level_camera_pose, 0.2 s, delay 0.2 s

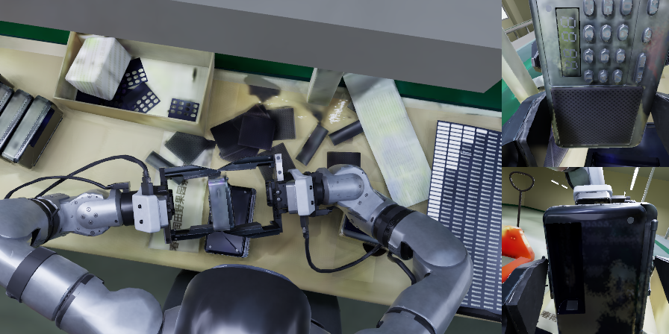R -31 795 99, -96 -22 -15, -10 -23 97, 79. L -50 820 102, 99 2 11, 10 25 -96, 70. Camera 935, 0 98 18, 100 0 0
R492699275404478485490477597079 L488705276599502511510525404070

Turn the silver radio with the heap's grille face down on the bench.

R491699274404479484489478597058 L488705276599502511510525404058
